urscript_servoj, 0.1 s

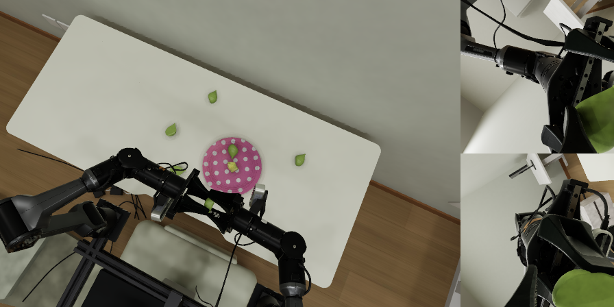R joints 23 80 -46 96 66 -2, 215 -9 380, 3 99 -12, -48 -9 -87, 81. L joints -25 79 -50 -93 63 -108, 207 2 388, -1 -99 -12, 73 8 -68, 35. Camera 234 -54 1097, 16 8 -98, 46 -89 0
servoj([0.4019, 1.3929, -0.8090, 1.6837, 1.1437, -0.0304]) # right
rq_move(47) # right
servoj([-0.4322, 1.3716, -0.8689, -1.6248, 1.1045, -1.8849]) # left
rq_move(166) # left

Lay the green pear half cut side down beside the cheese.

servoj([0.3507, 1.3442, -0.7866, 1.6460, 1.1554, -0.0030]) # right
rq_move(45) # right
servoj([-0.3421, 1.3336, -0.8517, -1.5583, 1.1578, -1.8762]) # left
rq_move(184) # left
